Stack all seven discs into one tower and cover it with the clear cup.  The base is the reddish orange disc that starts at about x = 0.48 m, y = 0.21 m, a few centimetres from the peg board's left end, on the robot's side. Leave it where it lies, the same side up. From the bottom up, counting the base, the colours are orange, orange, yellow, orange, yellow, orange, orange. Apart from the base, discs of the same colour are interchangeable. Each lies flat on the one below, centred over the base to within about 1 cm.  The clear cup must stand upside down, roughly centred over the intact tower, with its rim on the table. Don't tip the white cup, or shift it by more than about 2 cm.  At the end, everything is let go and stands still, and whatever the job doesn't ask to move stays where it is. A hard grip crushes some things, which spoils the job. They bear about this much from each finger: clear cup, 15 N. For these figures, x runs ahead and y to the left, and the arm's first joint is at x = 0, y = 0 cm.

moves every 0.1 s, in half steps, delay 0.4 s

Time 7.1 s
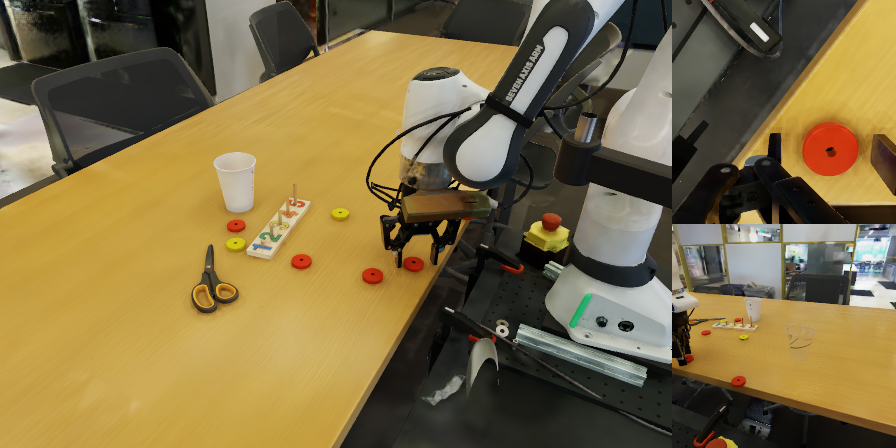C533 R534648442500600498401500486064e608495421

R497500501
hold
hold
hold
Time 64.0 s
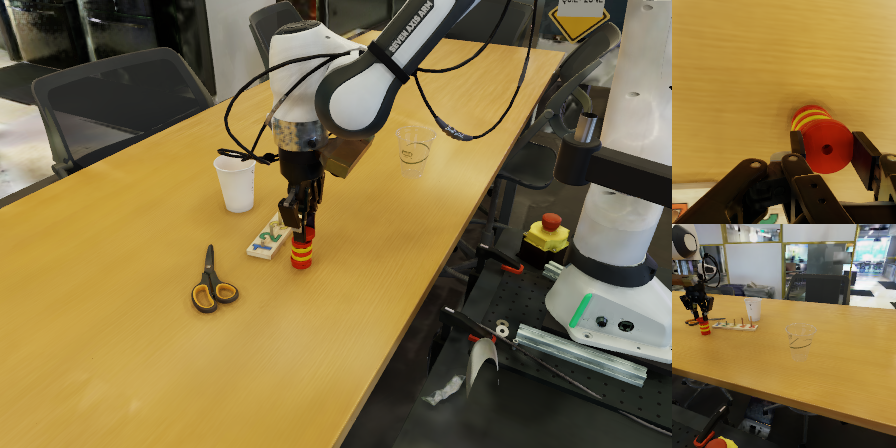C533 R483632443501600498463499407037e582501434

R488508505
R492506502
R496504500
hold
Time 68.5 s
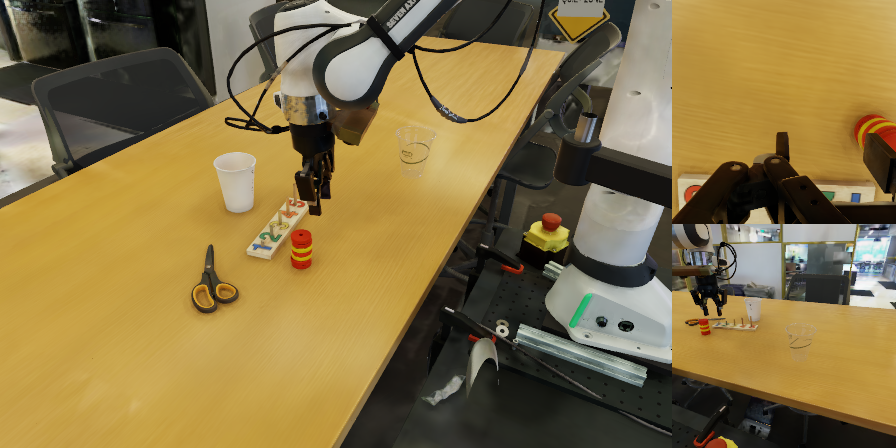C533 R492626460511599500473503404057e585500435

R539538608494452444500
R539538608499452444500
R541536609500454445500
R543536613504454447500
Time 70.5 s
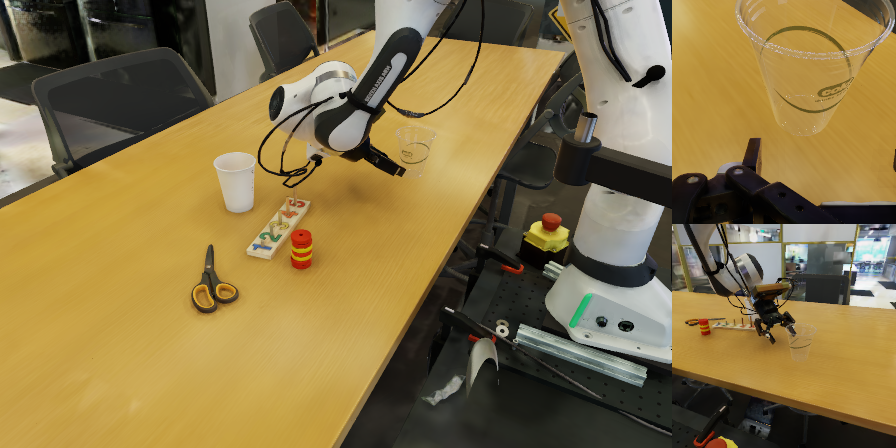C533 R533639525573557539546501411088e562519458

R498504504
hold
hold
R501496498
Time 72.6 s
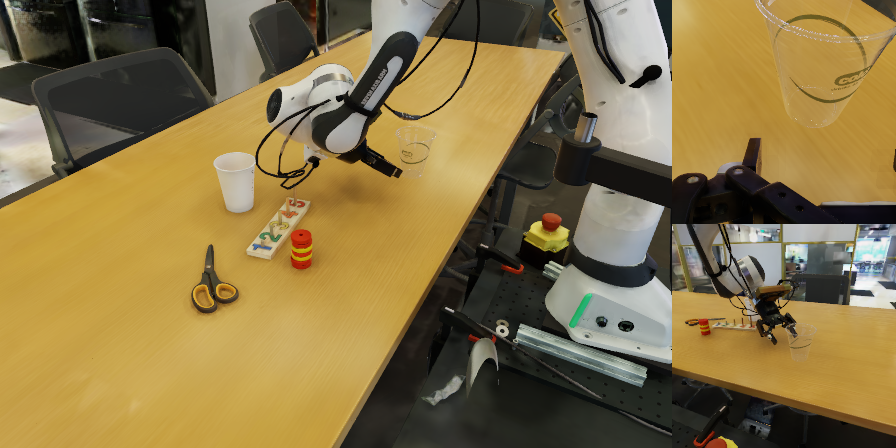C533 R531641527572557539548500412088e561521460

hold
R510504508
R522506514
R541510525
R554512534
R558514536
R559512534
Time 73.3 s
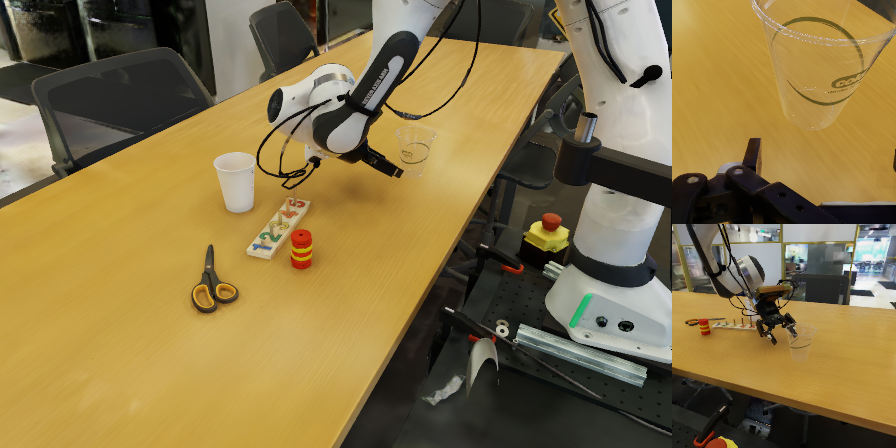C533 R532641527573557539548499412088e562520460

R546510528
R538506523
R525504516
R517504514
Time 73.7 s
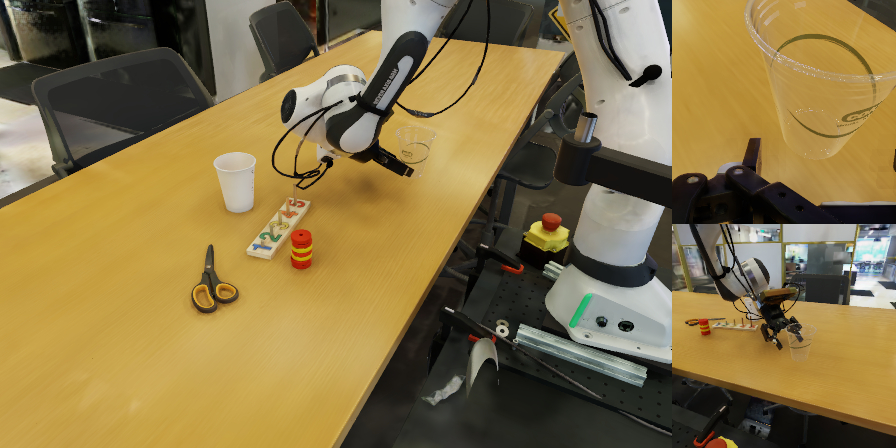C533 R540642531573556538547499412088e564520461

R509502509
R502502508
R499502506501498503483
R499502506501498503483
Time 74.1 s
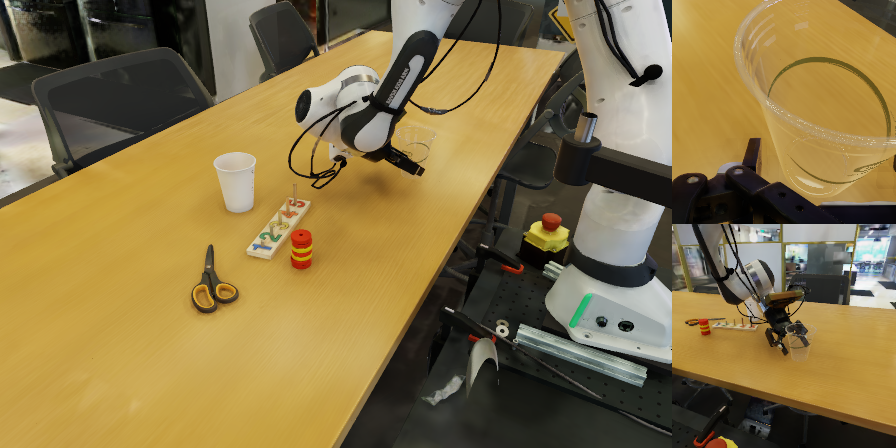C533 R546643534573557538547499412088e566518462

R499500506501498503487
R499500506
R499500506
R500500504
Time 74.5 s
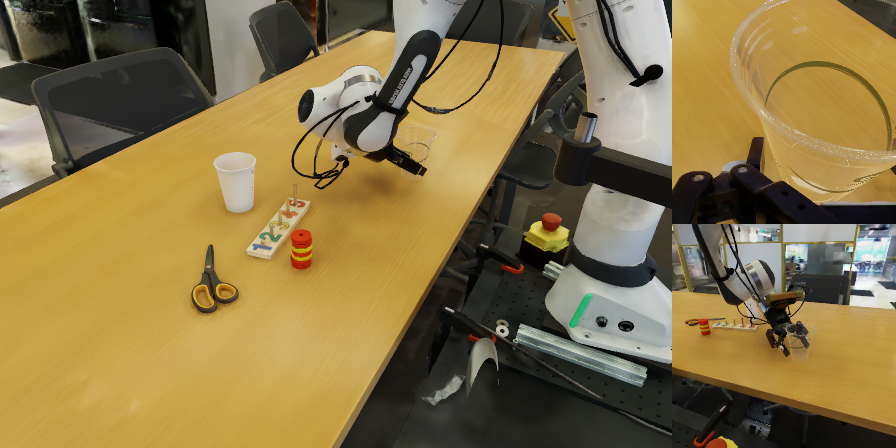C533 R547643534573557538547499412079e567518462

hold
hold
hold
hold
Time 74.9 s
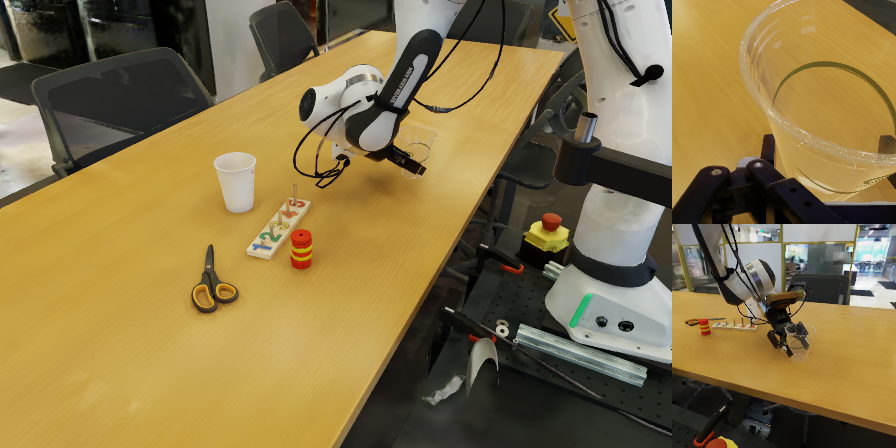C533 R547644535572558539547500412071e567518462

hold
R500488500
R500474500
R500462500498500504500
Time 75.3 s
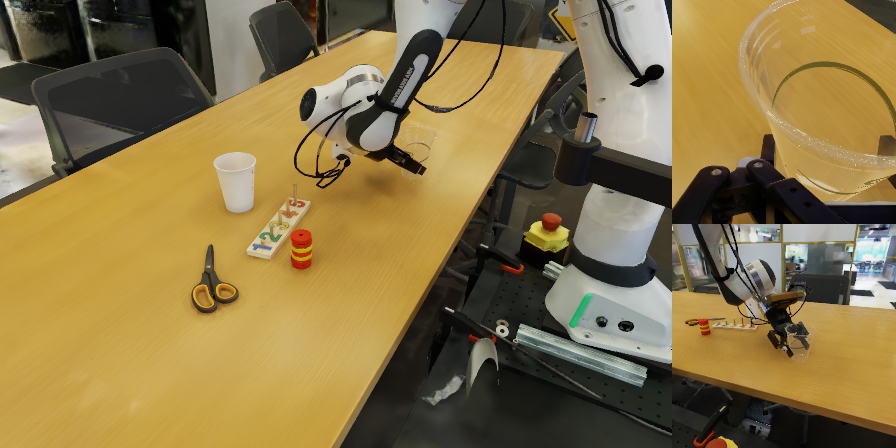C533 R547644535572558539548500412071e567518462

R501452498494500506500
R501450494488500518500
R501452489480502528500
R502458483474502538500
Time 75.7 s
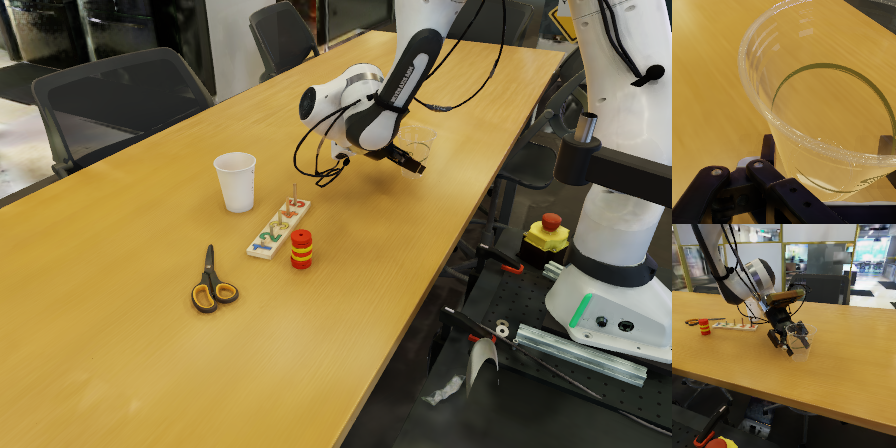C533 R546642536571558540548501412071e568517461

R502462480471504544500
R498470474470502547500
R494476469469502549500
R489486466469502549500
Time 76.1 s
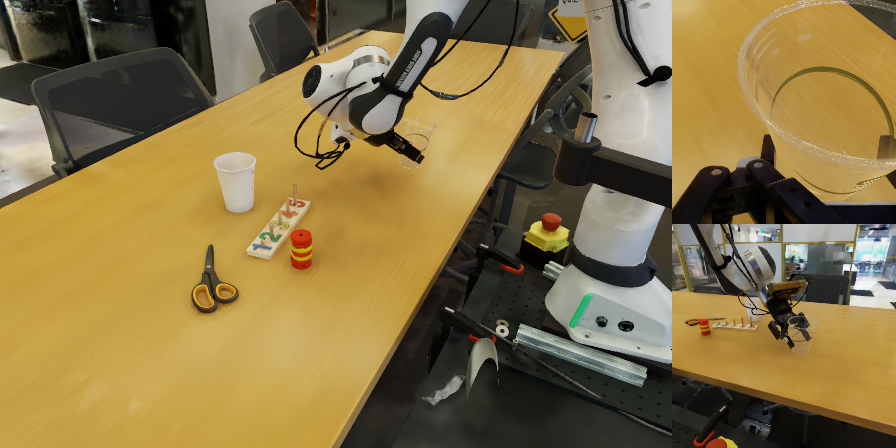C533 R545636536566565538549502413071e573512458

R485492465470502547500
R483498465471500548500
R480502466471500548500
R481506469471500548500
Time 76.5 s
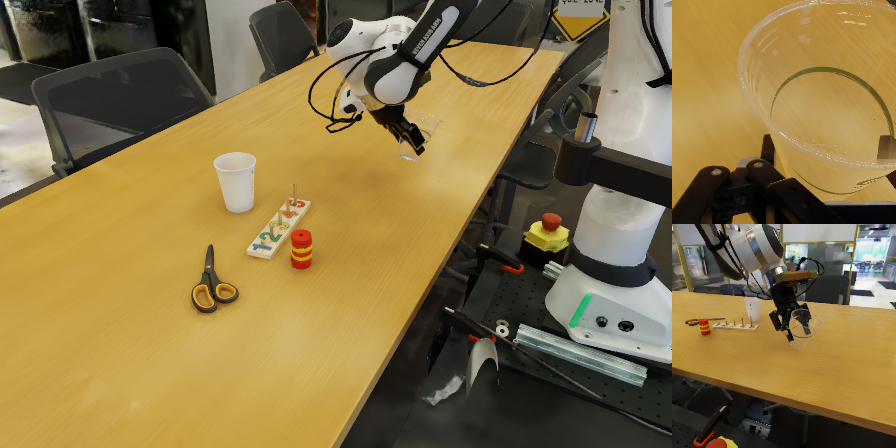C533 R543631535548583528548501412071e584505453

R481508472471500548500
R482510474471500548500
R481512476471500548500
R480514478473500549500
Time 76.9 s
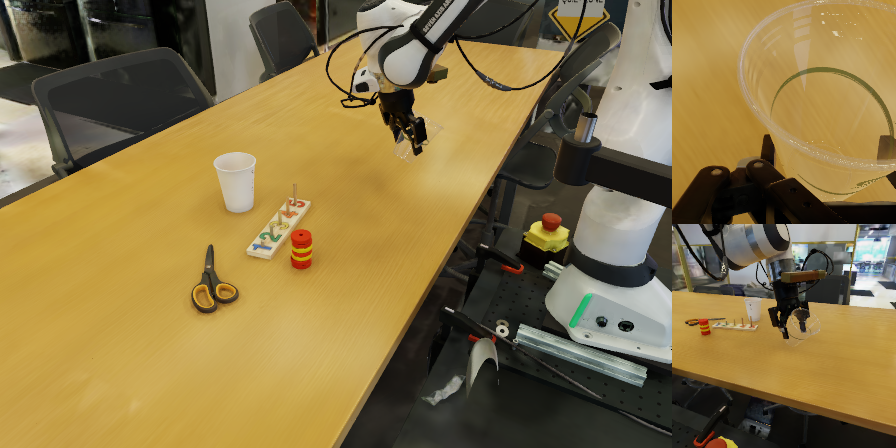C533 R541631531526595515548501412071e591501449

R479516480474500547500
R480522482476498548500
R479524484476498548500
R481530489478498545500
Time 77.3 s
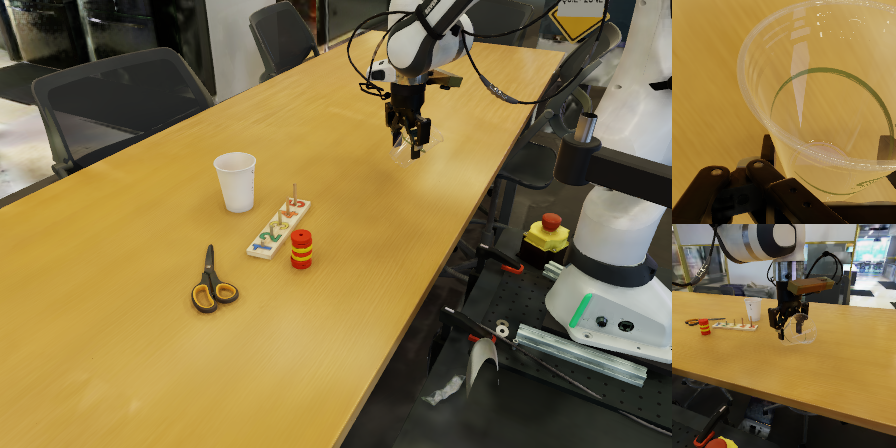C533 R538633527503600501547500412071e595500447

R481538494478500540500
R481544497481498531500
R480546496484498525500
R476532498488498518500
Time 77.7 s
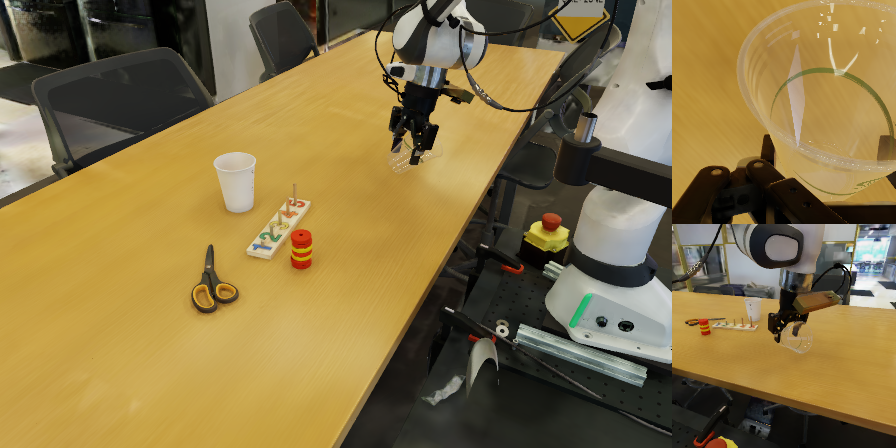C533 R537635524479597489547500412071e596500449

R474518502491498513500
R472506505492498510500
R471498507493498508500
R471498507493498508500
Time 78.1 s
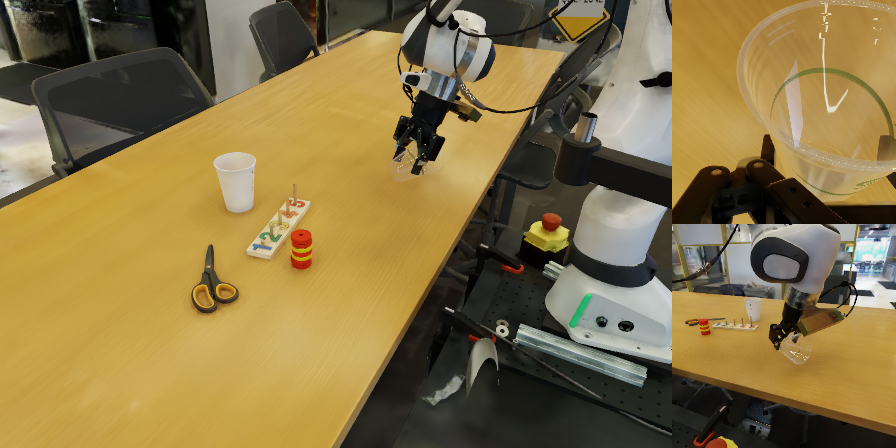C533 R538641523466593483547501412071e596501453

R473498503493498508500
R477500504493498508500
R486504504494500506500
R494504503
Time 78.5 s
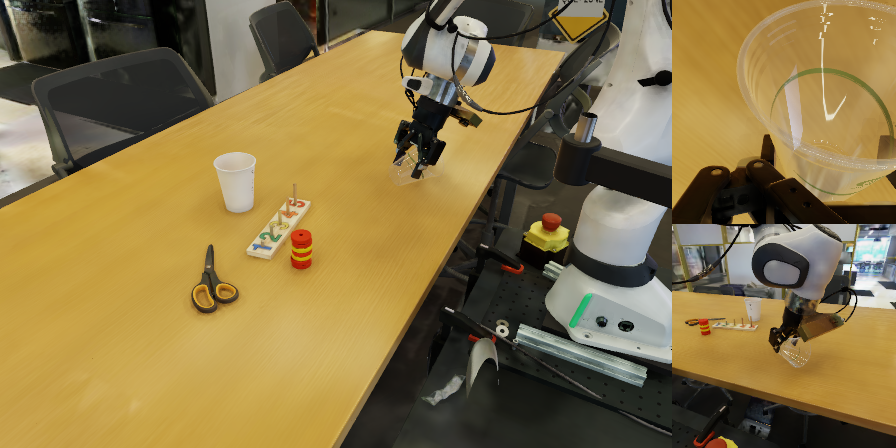C533 R537642522465592482547501412071e595502455

hold
hold
R499498497
R500496496
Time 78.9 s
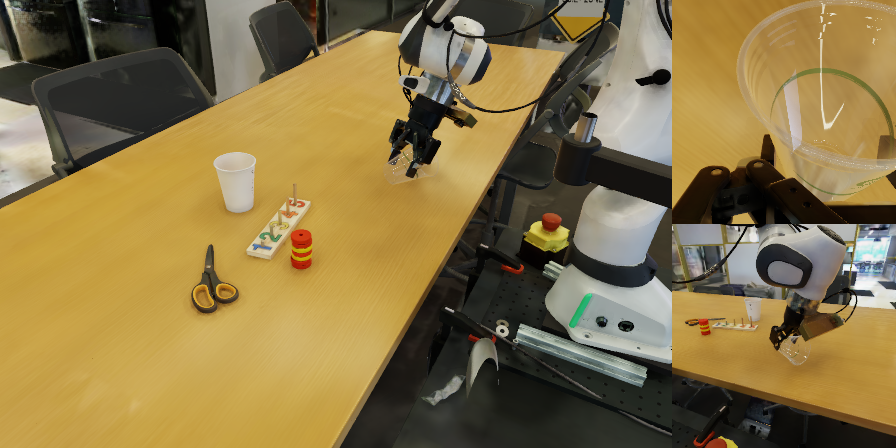C533 R534642523462590479548500412071e594503456

R502498496
R504498497
R504498497
R504498497
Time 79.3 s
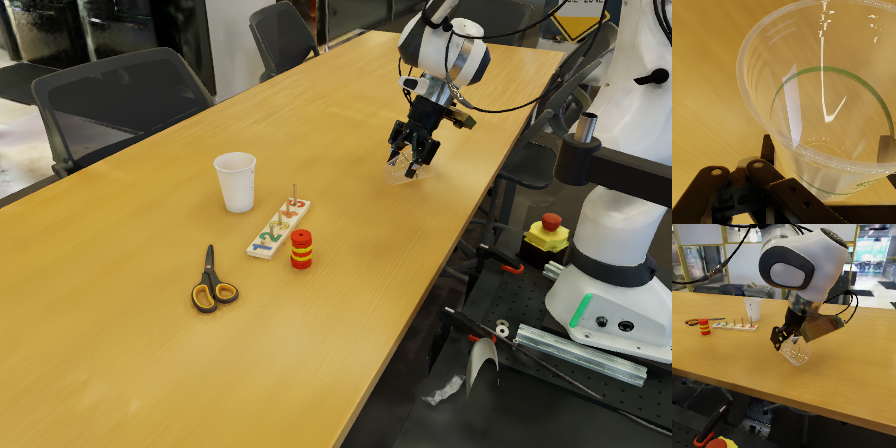C533 R534643523462590478548499412071e594503457

R504498497
R504498497
R504498497
R504498497
R504498497
R504498497
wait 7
R499500502501500498515
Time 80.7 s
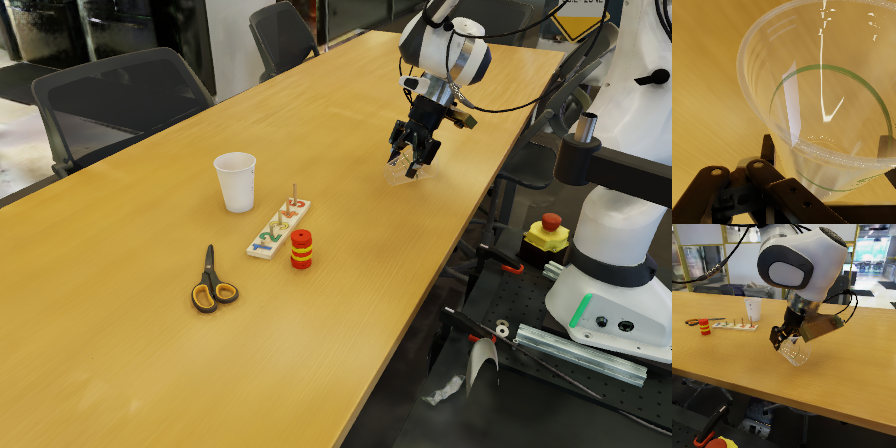C533 R534642523462590479548499412071e594503457

R499500502501500498515
R499500502501500498511
hold
hold
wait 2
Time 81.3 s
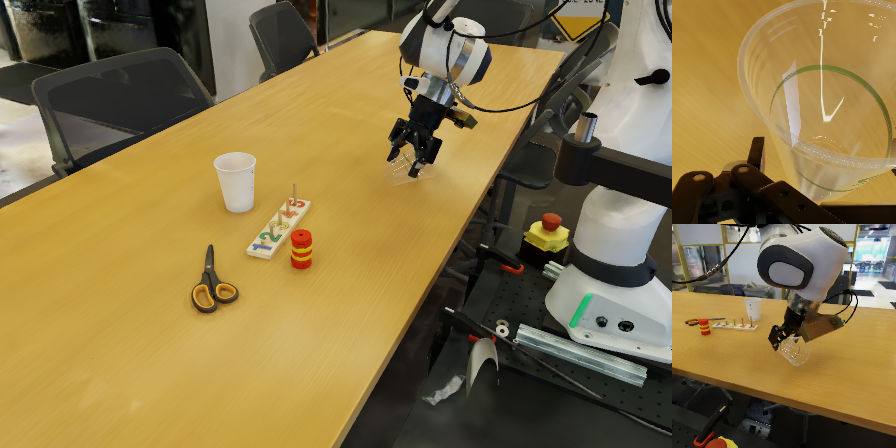C533 R534642523462590479548499412085e594503457

hold
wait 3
R502494501505498491500
R504486502511498481500
R502480501516500470500
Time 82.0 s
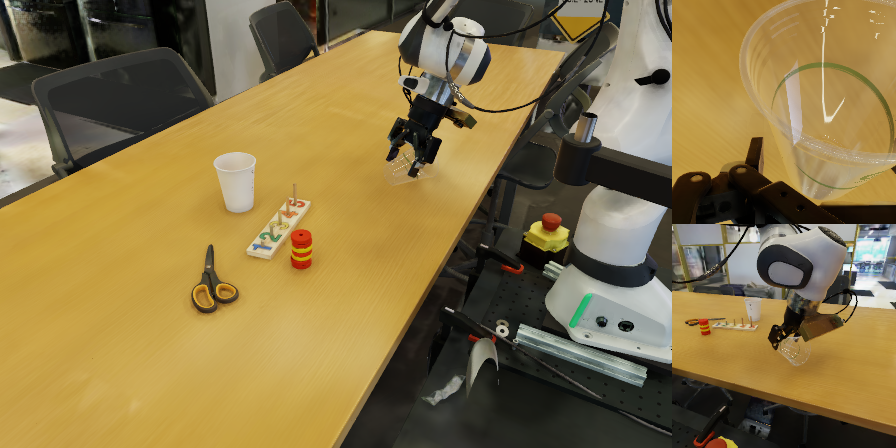C533 R534642523462590479547500412085e594503457

R499476497522500464500
R501478494525500459500
R505482491526500457500
R508488493524502456500
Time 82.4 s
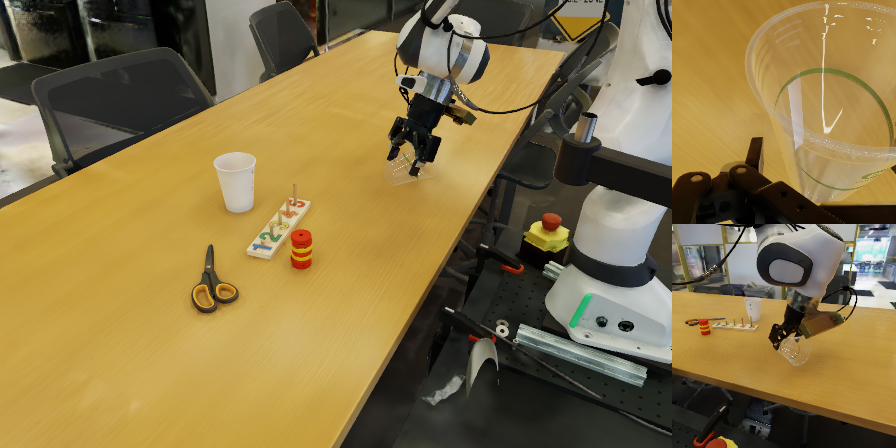C533 R535642524467593481548499412085e594502455

R511492497523502458500
R512496500523502458500
R513498501522502455500
R515498501521504452500
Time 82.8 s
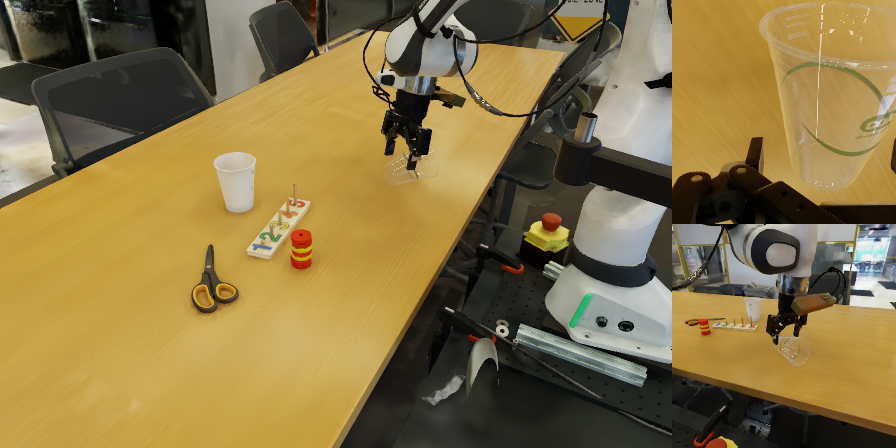C533 R534638524489599494549500413085e593501450

R513496505521504452500
R510498510521504452500
R508504514522504451500
R507508515521504450500
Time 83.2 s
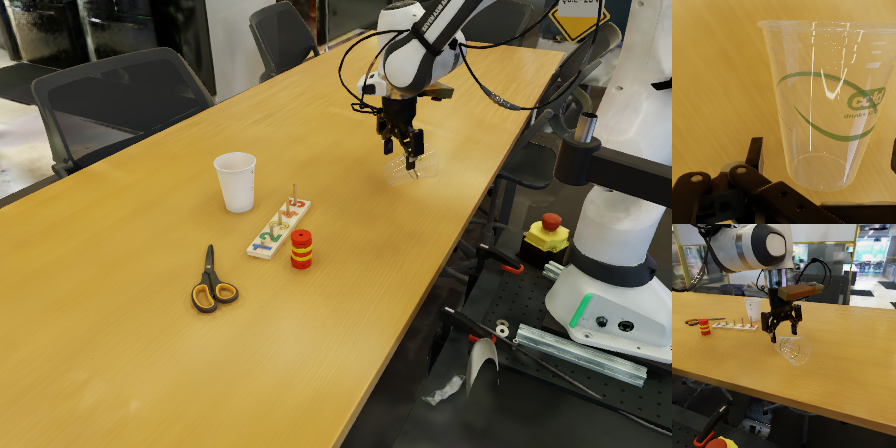C533 R535637523511599508549502413085e592500448

R505510516522504448500
R504510518522504448500
R502510517523504449500
R500510516523504449500
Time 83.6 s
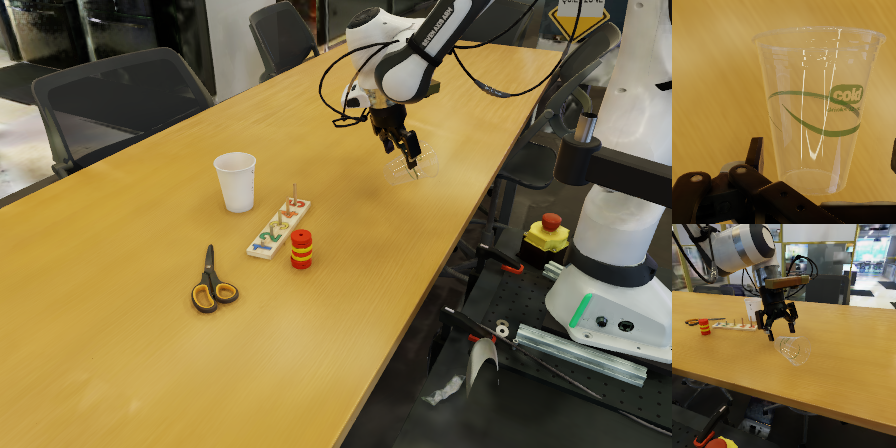C533 R536635522533592521549502413085e588502448

R500508516524504447500
R500508516521504454500
R499510515516504463500
R499510513509504475500
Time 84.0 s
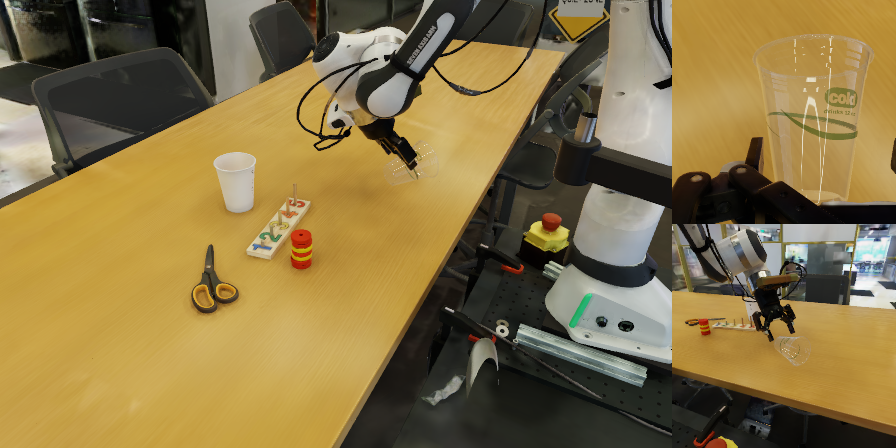C533 R537635523553579532549502413085e579505450

R503506515504504484500
R504502514501504489500
R508498511500504491500
R507500508500504491500
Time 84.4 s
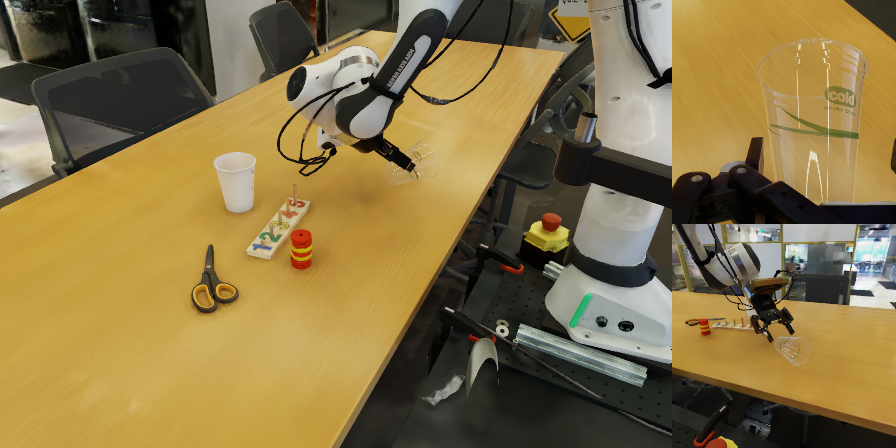C533 R537635523567563539549502413085e570511452

R504502505499502493500
R501506503
R499506502
hold
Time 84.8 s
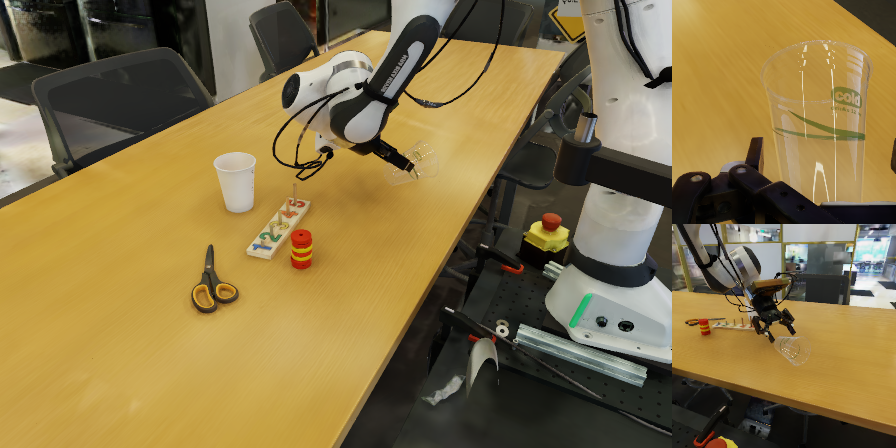C533 R537635524569560540549502413085e567513454

hold
hold
R501496498
R501496498
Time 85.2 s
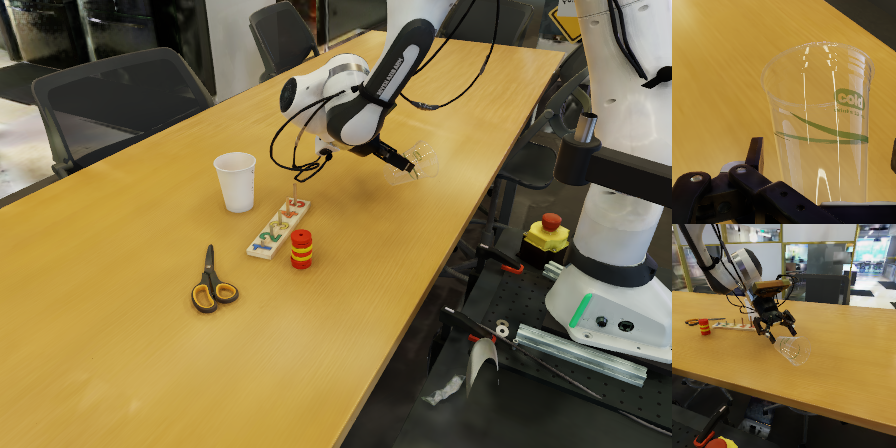C533 R537636525571558539548500412085e566514454

R502496496
R502496496
R502496496
R502496496
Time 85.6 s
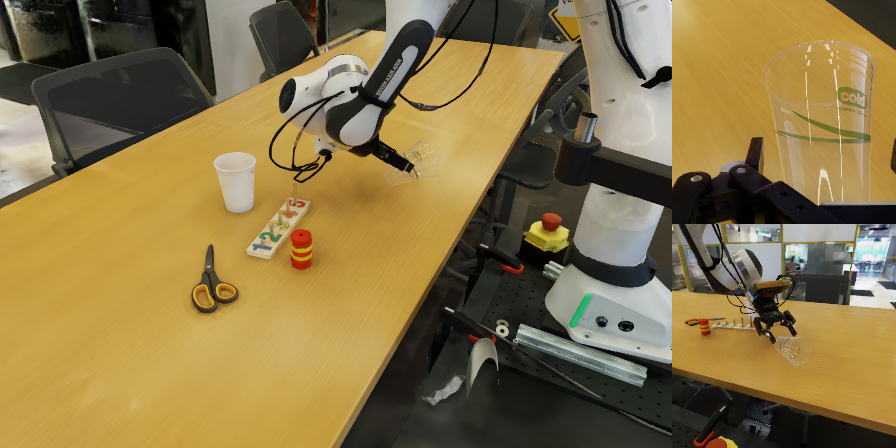C533 R537636525571558539548500412085e565515455

R503496499
R503498499
R503498499
R504500497
R504500497
R504500497
R504502497
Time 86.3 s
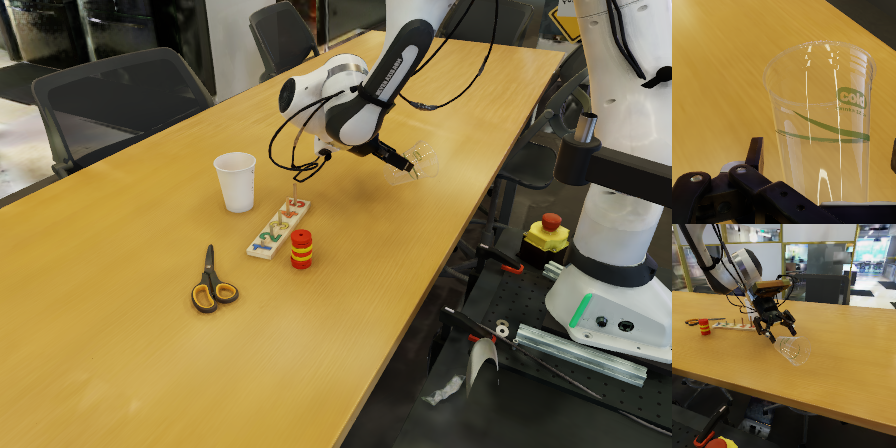C533 R537636525571558539548500412085e566515455

hold
hold
hold
hold
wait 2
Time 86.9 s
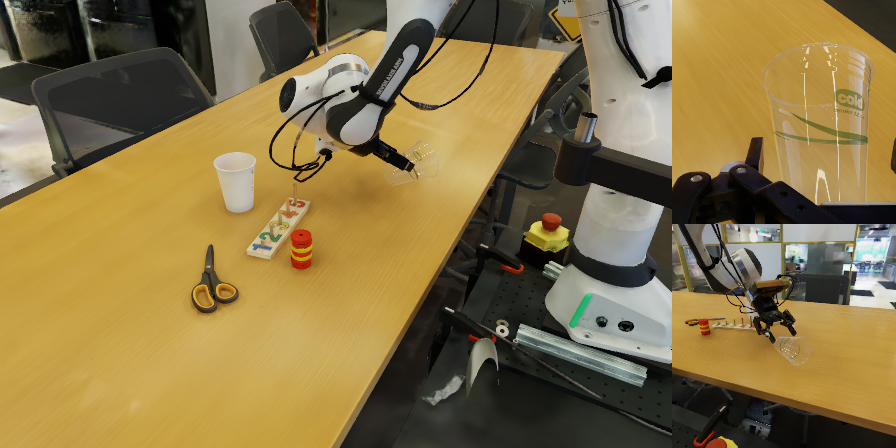C533 R537636525571558539548500412085e566514454

R499500502499500502478
R499500502499500502478
R500502500500500500482
R498502499500500500492
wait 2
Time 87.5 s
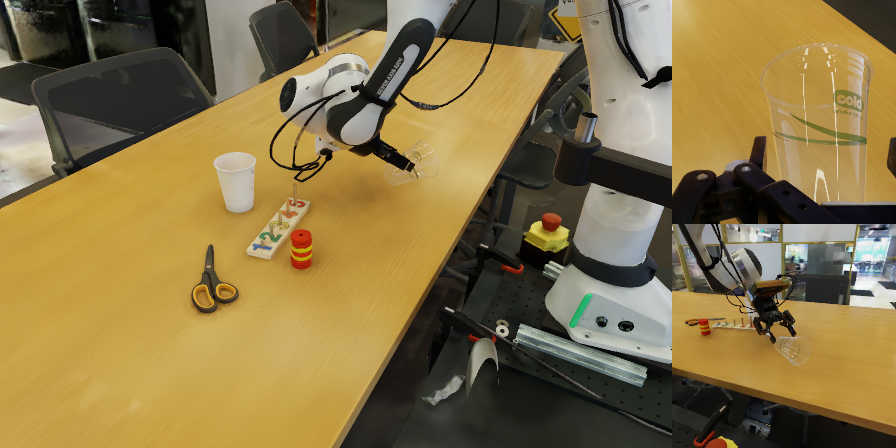C533 R537636525571558539548500412077e566514454

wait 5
R498508499500498500500
R499514497500494500500
R499522497
R498526499
R496528503
R495532504
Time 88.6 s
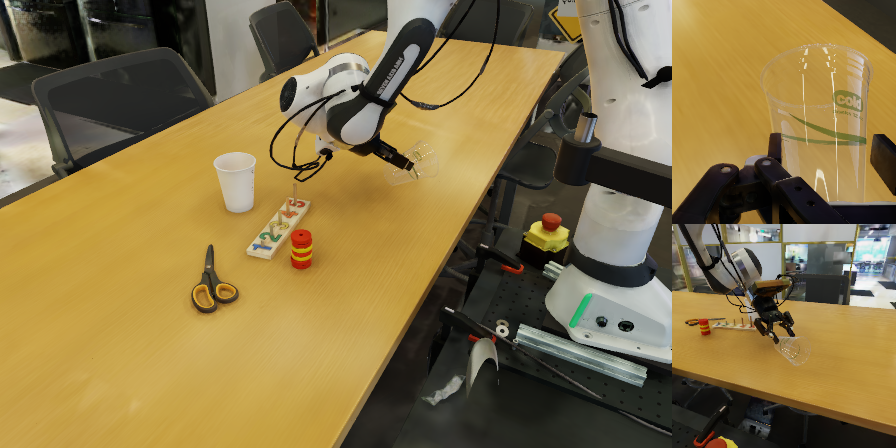C533 R538636524571558539548500412063e566514454

R494534506
R494538506
R494538506
R494538506
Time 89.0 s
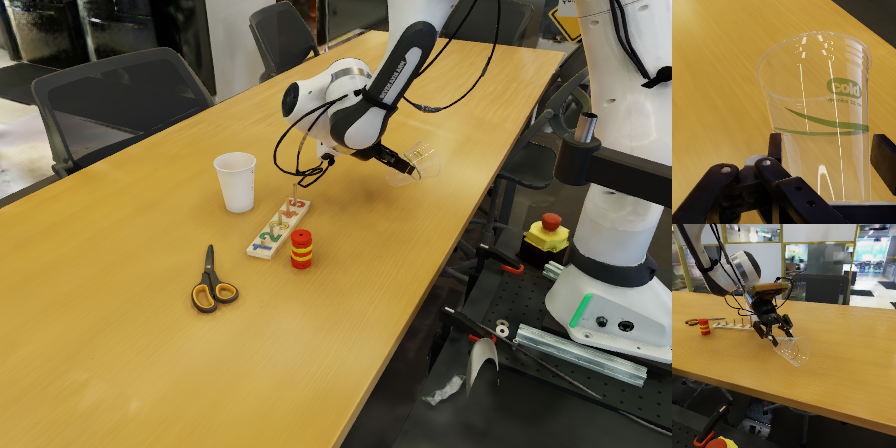C533 R538638523571559540550498413063e566514454

R494522506
R494506506
R494484503
R494462503
R477434480499500511500
R463410455493502517500
R449406422485502528500
R446408399477502538500
R452424396474502543500
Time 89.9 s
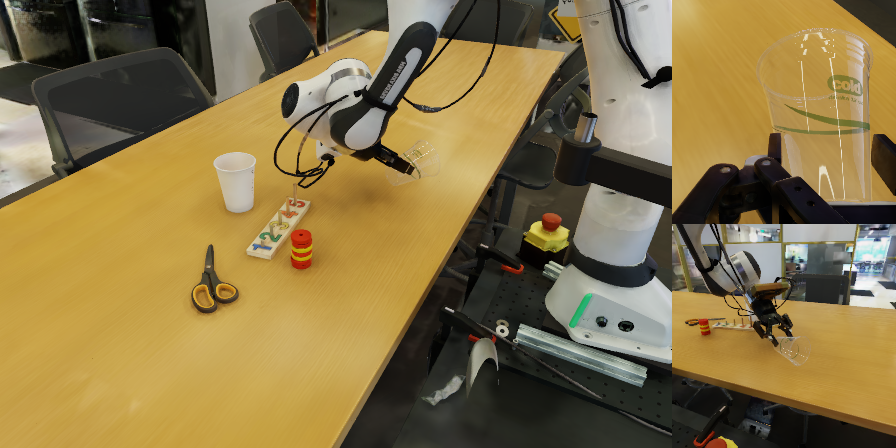C533 R537637524570559540551499414064e567514454

R455440403472500546500
R461456413471500548500
R464466421470502550500
R465472426470502550500
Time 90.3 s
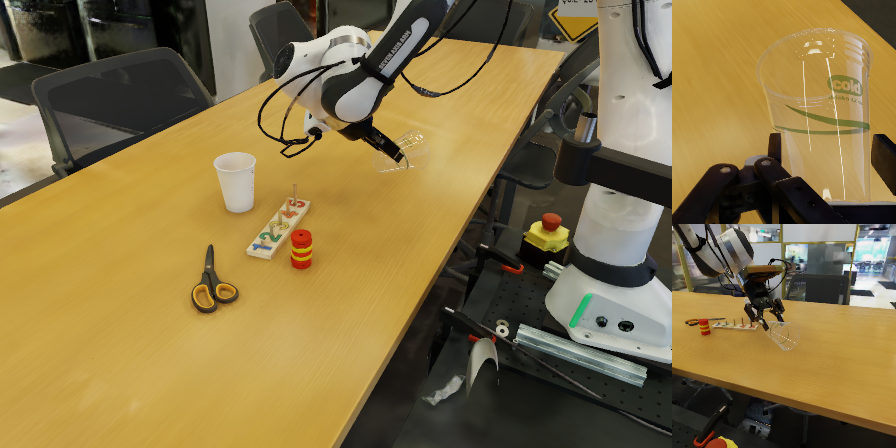C533 R528625515561571536550500413064e574507448

R464474428470502550500
R463474430470500550500
R463474430471500553500
R464474432471500553500
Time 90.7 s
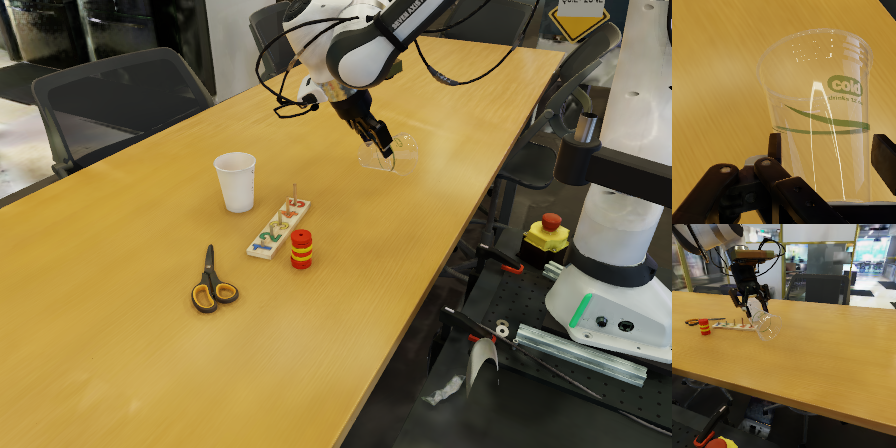C533 R520618502542587525550500413064e586500440

R465474435472502551500
R465474435472502551500
R463476434474502552500
R460476432474500552500
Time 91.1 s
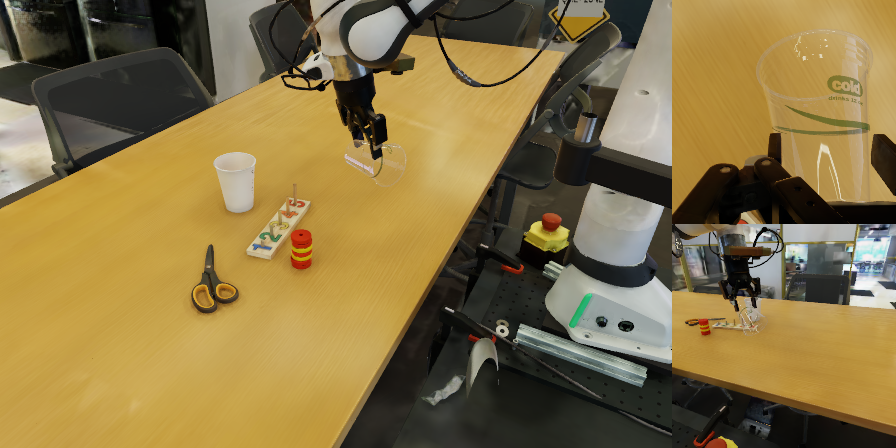C533 R513615491519598510549499413064e596497434

R457476429474500552500
R456476426474500552500
R455476425474502552500
R450476420474502552500
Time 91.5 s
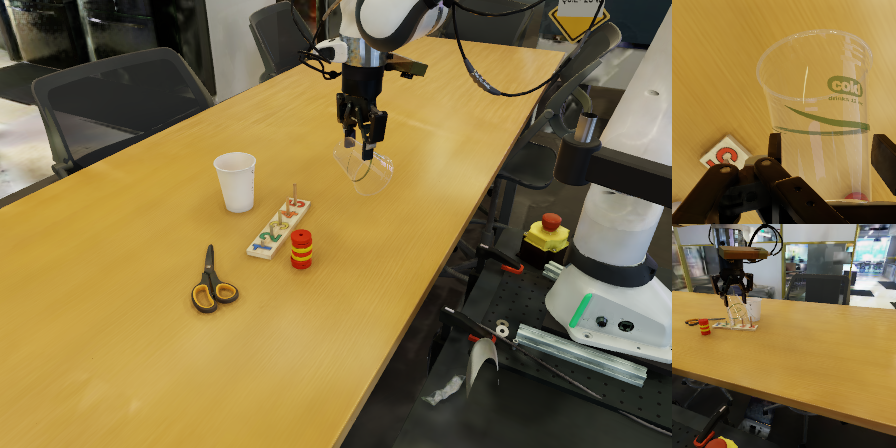C533 R507611482495600496549499413064e604496429

R447476418474502552500
R439478407475502550500
R434482400477502551500
R432496399481500542500
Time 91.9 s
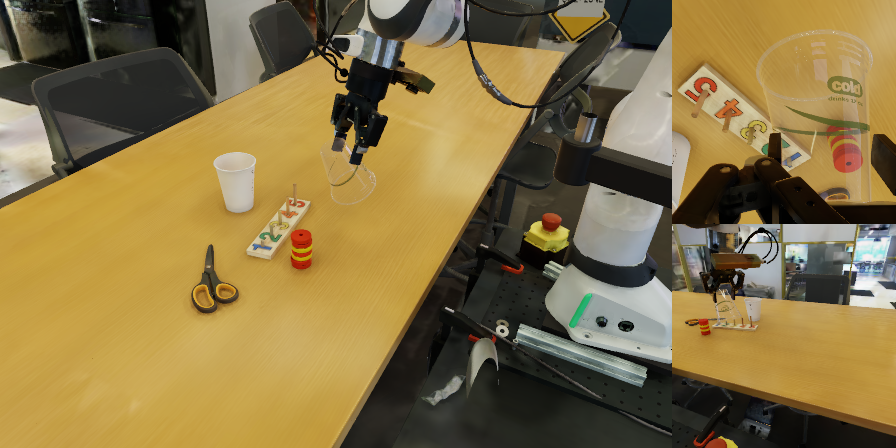C533 R500608471470594482548499413064e611495427

R435508403486500533500
R450524434491500520500
R463538464496502511500
R475534491499502506500
